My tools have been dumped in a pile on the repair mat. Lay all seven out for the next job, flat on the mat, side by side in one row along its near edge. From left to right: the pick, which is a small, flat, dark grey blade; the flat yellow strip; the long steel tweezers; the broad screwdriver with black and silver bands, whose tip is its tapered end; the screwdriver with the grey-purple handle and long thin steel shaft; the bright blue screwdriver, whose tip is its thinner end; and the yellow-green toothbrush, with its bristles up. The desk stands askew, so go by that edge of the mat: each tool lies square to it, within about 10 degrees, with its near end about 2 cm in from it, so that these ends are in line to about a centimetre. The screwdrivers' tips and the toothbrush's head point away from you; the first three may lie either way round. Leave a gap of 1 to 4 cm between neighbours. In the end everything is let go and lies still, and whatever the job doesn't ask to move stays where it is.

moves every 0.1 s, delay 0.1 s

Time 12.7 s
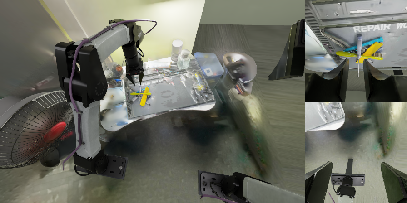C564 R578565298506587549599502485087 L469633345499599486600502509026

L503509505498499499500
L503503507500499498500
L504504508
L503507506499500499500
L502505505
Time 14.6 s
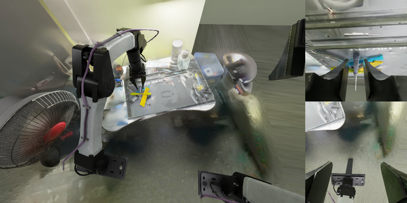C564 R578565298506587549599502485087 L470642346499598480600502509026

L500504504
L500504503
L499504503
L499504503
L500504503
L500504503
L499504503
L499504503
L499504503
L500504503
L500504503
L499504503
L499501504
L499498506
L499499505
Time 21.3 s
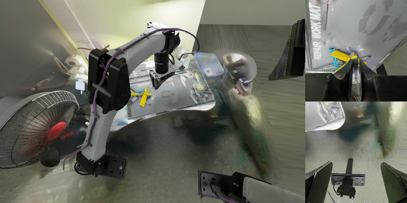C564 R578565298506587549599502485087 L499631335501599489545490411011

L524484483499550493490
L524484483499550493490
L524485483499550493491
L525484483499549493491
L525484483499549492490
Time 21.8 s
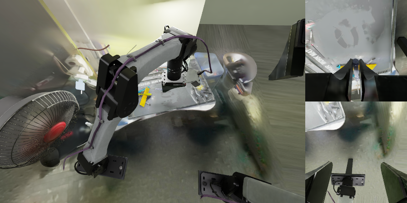C564 R579565298506587549599502485087 L510630326501599488485488402011

L526483483499550492491
L526483483499550492491
L526483483499550492491
L526483483498550491491
L526485482498550491491
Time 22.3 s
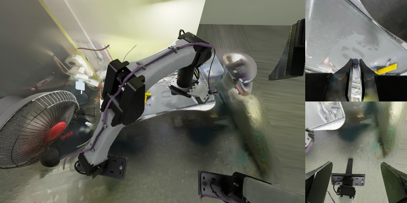C564 R579565298506587549599502485087 L520629318502599486431491428011

L524490484498545492491
L522495485498541493491
L518504489498532495491
L515512493498524496491
L512522497498515498491
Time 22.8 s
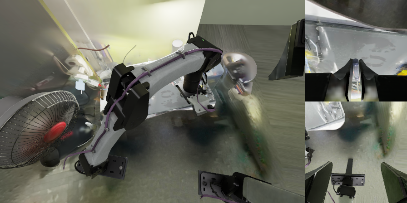C564 R579565298506587549599502485087 L526628313504599484405498469011

L512529500498509498491
L509523499498505499491
L507514498499504499491
L505503497499503498491
L504499497499502498491
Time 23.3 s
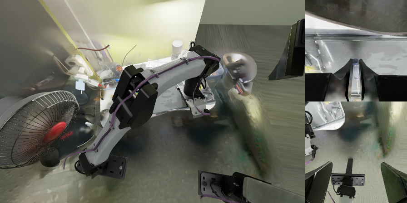C564 R579565298506587549599502485087 L528637314502598483403498477011

L503498496
L503498496
L503498496
L503498496
L503498496
L503498496
L503498496
L503498496
L503498496
L503498496
L503498496
L502498497
L501498498
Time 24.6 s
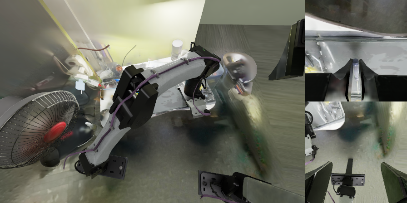C564 R579565298506587549599502485087 L529637313503598482402499478011

L501498499
L501498499
L501498499
L501498499
L501498499
L501498499
L500498499
L500498499
L501502499501501500491
L502505499
L503508500501502500491
L502507500
L501509501
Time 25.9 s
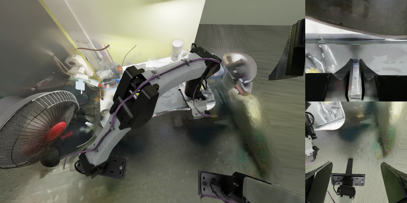C564 R579565298506587549599502485087 L530637312504598482402500480011

L500512501
L501513501501502501491
L501514500
L500512500
L499509500
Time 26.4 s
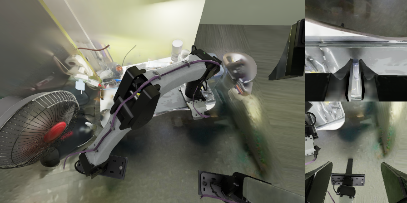C564 R579565298506587549599502485087 L531639312504598483402501481011

L498507501
L498507501
L498506501
L498505501
L498506501
L498506501
L498505501
L498505501
L497506501
L497506501
L498505501
L498505501
L498505501
L498505501
L498505501
L498505501
L498505501
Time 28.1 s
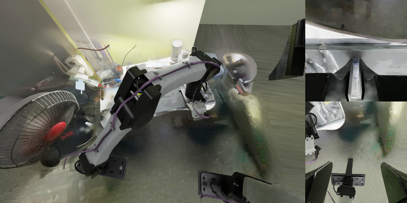C564 R579565298506587549599502485087 L531640312504598483402501482011

L498504501
L498502501
L498501501
L498501501
L498501501
L498501501
L498501502500500501514
L498501501500500501511
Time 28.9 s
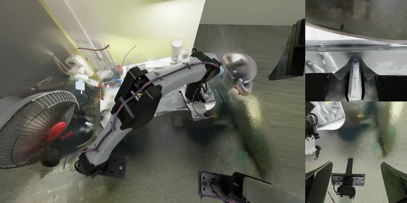C564 R579565298506587549599502485087 L531641312504598483402501482011

L498501501500500501509
L498501501
L498501501
L498501501
L499485501501499499500
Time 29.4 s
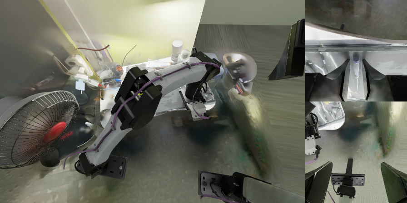C564 R579565298506587549599502485087 L531641312504598483402501482022

L500469502503499496500
L499452502505499494500
L499436501507499491500
L490426500507493490500
L480424499507487491500
L464439498504475494500
L454455499501465497500
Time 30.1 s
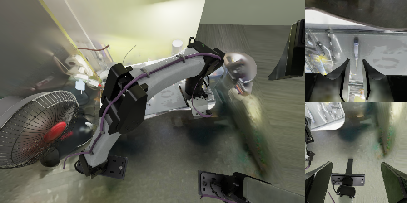C564 R579565298506587549599502485087 L529627312511599489403508478022

L444469504499456498500
L442474510500450498500
L442475510501447497500
L444473509502446496500
L445473508502446495505
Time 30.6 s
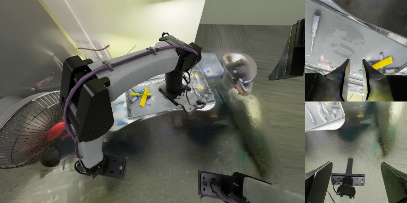C564 R579565298506587549599502485087 L508623311509599489426500433022

L445474508502446495505
L451479509502450496500
L458484509502454496500
L474493513502465496500
L485499515503473495500
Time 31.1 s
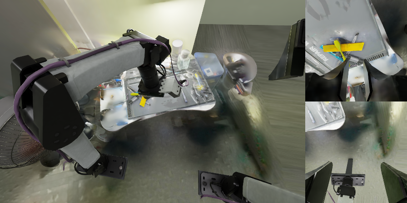C564 R579565298506587549599502485087 L489621316511599493476496403026

L499505520505483495500
L508512522504489495500
L509509519504493496500
L506505514503494497500
L504495511504495496500
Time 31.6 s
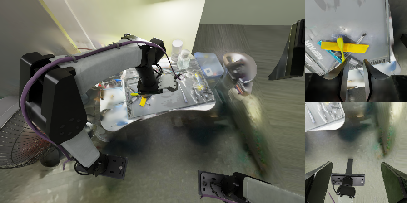C564 R579565298506587549599502485087 L487627321513599495491496400026

L502491509504495496500
L501491508503496496500
L501491508503496497500
L501491507503496497500
L501491507503496497500
L501491508503496497500
L501491508503496497500
L501491507503496497500
L501491508503496497500
L501491508503496497500
L501491507503496497500
L501491507503496497500
L501491508503496497500
L501491508503496497500
L501491508503496497500
L501491508503496497500
L501491507503496497500
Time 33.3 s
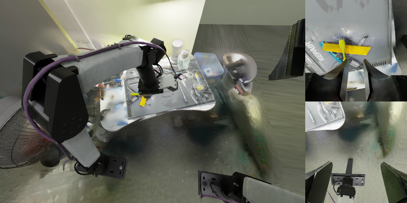C564 R579565298506587549599502485087 L488627321513599496492497400026

L501491507503497497500
L502491507503498497500
L503491506503498497500
L503491506503498497500
L503491506503498497500
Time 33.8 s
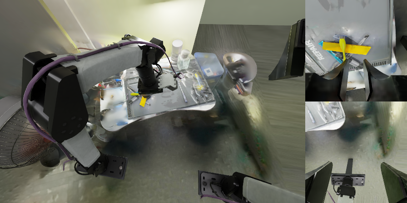C564 R579565298506587549599502485087 L488627322513599496494497400026

L503491506503499497500
L503491506503499497500
L503492506503499497500
L503492505503499497500
L503492505503499497500
L502492504503499497500
L502492504502499497500
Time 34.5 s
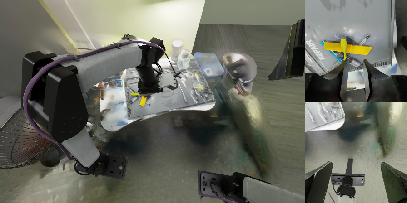C564 R579565298506587549599502485087 L488627322514599497495498400026

L502492504502499498500
L502492503502500498500
L502492503502500498500
L502492503502500498500
L504503506502500497500
L505512509502501496500
L506519510502501496500
L504519506
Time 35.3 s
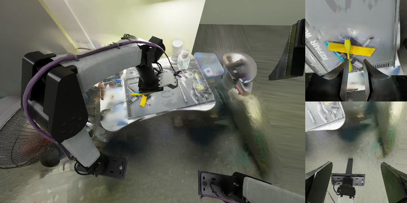C564 R579565298506587549599502485087 L489627325516599500495501400026

L503522503498502498500
L504520503498502498500
L504519502498502498500
L503518501498502498500
L502515499498503498500
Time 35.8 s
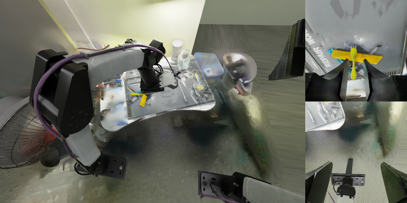C564 R579565298506587549599502485087 L490633327516599501496501400026

L502514499498503498500
L502514499498502498500
L502516499498502498500
L502516499497502499500
L502513498497502499500
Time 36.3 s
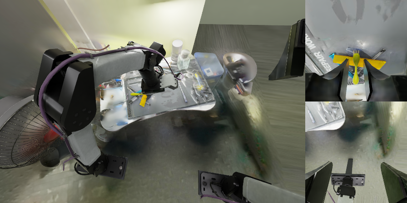C564 R579565298506587549599502485087 L490636329517599501495502400026

L501510497498502499500
L502505498499502498500
L502504498499502498500
L501504496498502498500
L501504496498502498500
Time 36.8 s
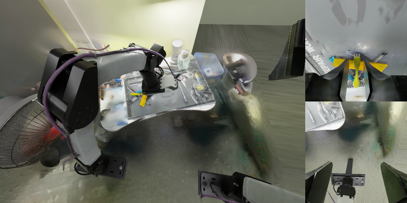C564 R579565298506587549599502485087 L491638329517599500495501400026

L501504496498502498500
L501504496498502499500
L501504496498502499500
L500504496498502499500
L500504496498502499500
L500504496498502499500
L501504496498502499500
L501504496498502499500
L500504496
L500504496
L500504496
L500504496
L500504496
L500504497
L500503498
L500502499
L499502499
L499502499
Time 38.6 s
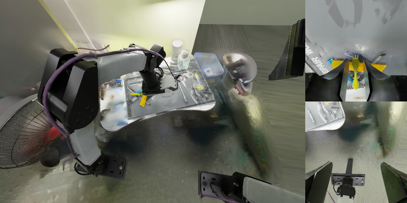C564 R579565298506587549599502485087 L491638328518598499494500400026

L499502499
L500502500
L500502500
L500502500
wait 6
L500500500500500499474
L500500500500500499475
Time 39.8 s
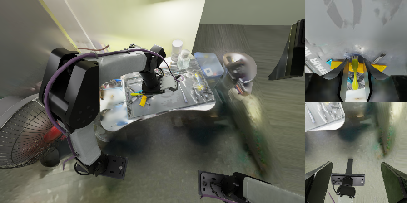C564 R579565298506587549599502485087 L491639328518598498494499400019

L500500500500500500489
L499499500500500500492
L500499500500500500492
L500499500500500500492
R484512504505501513491 L500492500502500499492
R468524508511502526491 L500485501503500498492
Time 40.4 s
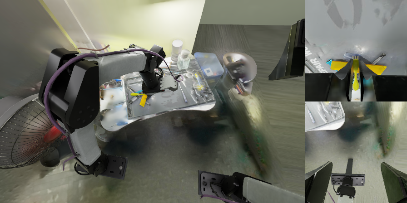C564 R578565298505587549599502485086 L491639328518598498494499400009

R455532512515503537486 L500474501506500497492
R449524519521504542491 L501462501508500495492
R447516526523504544486 L504452501508494490492
R446514528523502546491 L507445501507489485492
R448511528520501546487 L511452499501480480492
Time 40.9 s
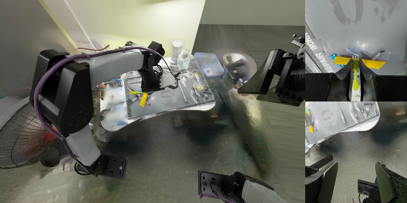C564 R562584298472578556587545481065 L492632328523597503495504400009

R451508527518499545492 L514460497495474476492
R456501525517498541489 L519468496489470472492
R459497523516496538493 L523471496487468470492
R463492519515495533491 L527468498485468467492
R466489516514494529495 L530465500484468466492
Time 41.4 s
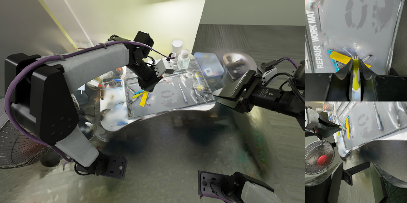C564 R547598304443549565552584483048 L495624329545589503527489404009

R471490514512493526493 L532461502482470465492
R474493512510493524500 L532460502480471465492
R476495510508492522494 L532459502478474464492
R478494507508492520500 L532458502476476464492
R477491506508491518500 L531455504476478465492
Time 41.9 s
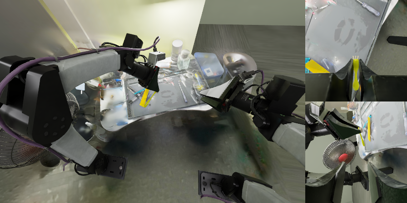C564 R537603308429526566525596489039 L501620330572570502551450430009

R476491504507491517500 L530454504476481465492
R472488502505488516500 L528454505476484466492
R470487500504486516500 L526455505477487467492
R467485498502483515500 L524455506478489469492
R464485497500482515500 L522459506479492471492
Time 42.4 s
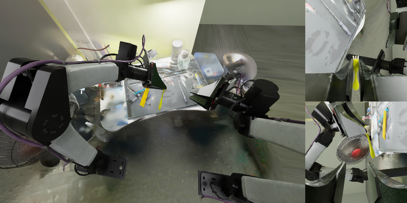C564 R527605311419511558505599489038 L508614330590543504542415468009

R474484497502486511500 L520463505480494474492
R486483499504491507500 L518468505480496475492
R496484499506496503500 L516468503481498476492
R498488499505497502500 L516468502482499477492
R498492499504497501500 L513469500490500483492
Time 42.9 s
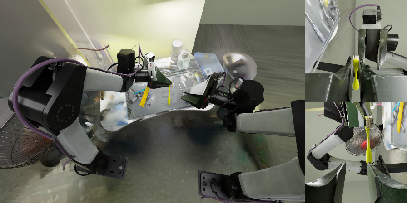C564 R520603311412502548496599488038 L513610333598519505519402502009

R498493499503497501500 L509471499497501488492
R498495499503497500500 L507474497502501492492
R498495500503498500500 L506480496503502494492
R498495500503498500500 L506485495503502496492
R498495500502498500500 L506488495503502497492
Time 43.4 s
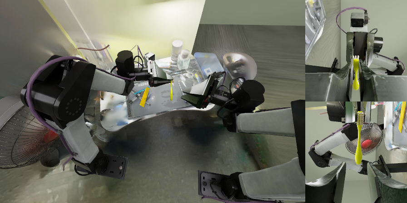C564 R520602310412501548495599488038 L514605334599509506508401510009

R498495500502498500500 L506490495503502497492
R498496500502498500500 L506490496504501498492
R498495500502498500500 L506491496504501498492
R498495500502498500500 L506491496503501498492
R498495500502498500500 L506491496503501498492
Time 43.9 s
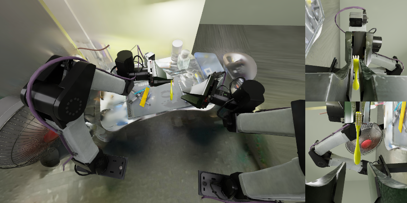C564 R520602310412501548495599488038 L514605334600508505508401510009

R498495500502498500500 L506491496503501498492
R498495500502498500500 L506491495503501498492
R498496500 L506491496503501498492
R498498499 L506491496503501498492
R499498499 L506491496504501498492
R499499499 L506491496504501498492
L506491496504501498492
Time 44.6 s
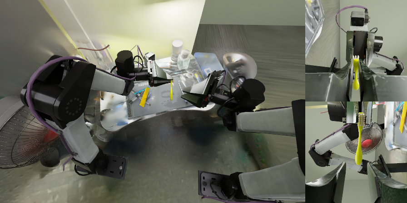C564 R520601311412501547495599490038 L514605334600508505508401511009

L506491496503501498492
L506491496503501498492
L505491497503501498492
L504492498503501498492
L503492498503500498492
L503492498503500498492
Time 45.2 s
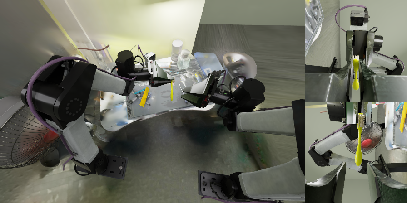C564 R520601311411501546495599490038 L514605333600508505507401510009

L503493498
L504493498
L504493498
R493500500 L502497499501500499492
R486501499 L500500500500500500492
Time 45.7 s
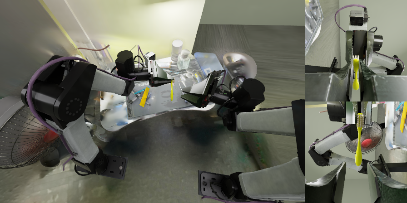C564 R519601310411501546496599490038 L514604333600507505507401509009

R482502500
R485502502
R490503505500504500500
R495504506500505500500
R496504506500505500500
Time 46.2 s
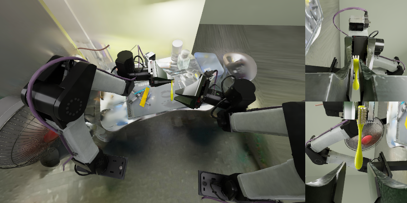C564 R512601309409500542496599491038 L514604333600507505507401509009

R496505505499505500500
R494506505499505500500
R494506505499504500500
R495507504498504500500
R498507505498505500500
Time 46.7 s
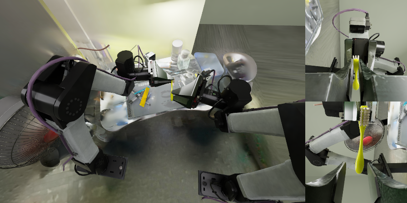C564 R509600309409500542496600492038 L514604333600507505507401509009

R500507505498505500500
R501507505498504500500
R502507504498504500500
R502507504498504500500
R502507504498504500500
R502507504498504500500
R502507504498504500500
R502507503498503500500
R502507503498503500500
R502507503498503500500
R502507503498503500500
R502507503498503500500
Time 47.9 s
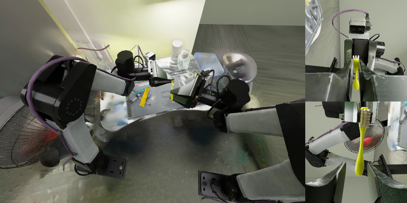C564 R509601309410500543496600492038 L514604333600507505507401509009

R502506503498503500500
R502505502498503500500
R501503500
R501503499
R501503499
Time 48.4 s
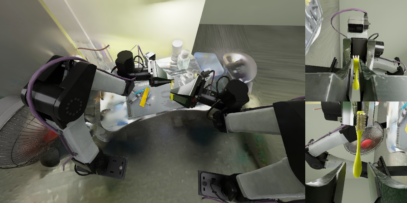C564 R509602310411500545496600492038 L514604333600507505507401509009

R501503499
R501503498
R501502498
R501502498
R500503498
R501503498
R501503498
R500503498499500500463
R500503498499500500463
R501503498498500500482
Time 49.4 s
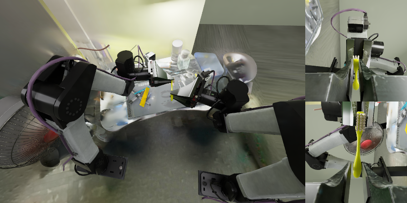C564 R509602310411500545496600491014 L514604333600507505507401509009

R501501499500500500492
R500501499500500500492
R500501499500500500492
L500501500500500500522
L500500500500500500522
L500500500500500500518
hold
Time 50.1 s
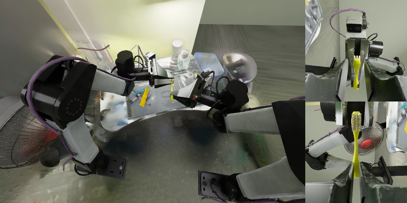C564 R509602310411500545496599491009 L514604333600507505507401510029

hold
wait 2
R511502498 L485500499
R521502498500501498492 L470499498500500501500
R525503499501501496492 L465499496501500503500
R526503499502501493492 L463495498503499505500
